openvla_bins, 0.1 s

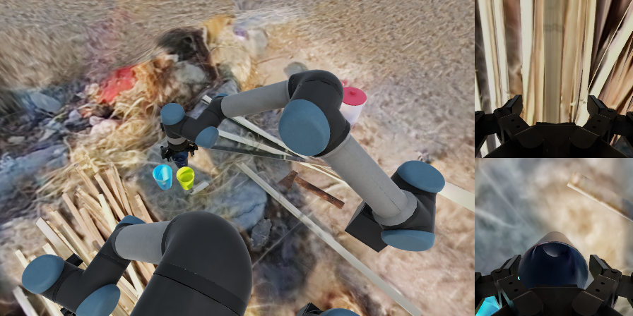R -237 -4 1094, -9 49 87, 93 -27 25, 85. L -408 420 779, 2 62 79, 62 -63 47, 85. Camera 1042, 0 -60 -80

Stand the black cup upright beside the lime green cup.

129 126 124 128 128 128 255 128 128 128 128 128 128 254
